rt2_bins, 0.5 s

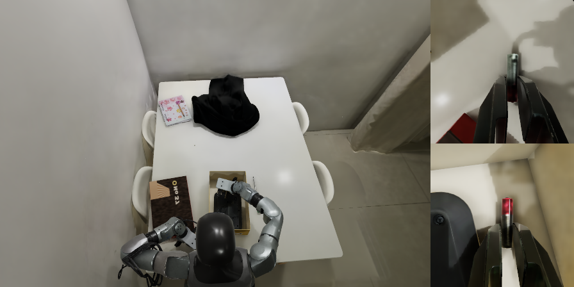R 379 -45 17, 38 49 -79, 92 -31 25, 9. L 110 105 14, -32 -39 -86, -78 63 1, 9. Camera -94 23 1164, 54 -3 -84, -4 -100 1

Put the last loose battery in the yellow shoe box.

0 128 128 128 128 128 128 255 128 128 128 128 128 128 255
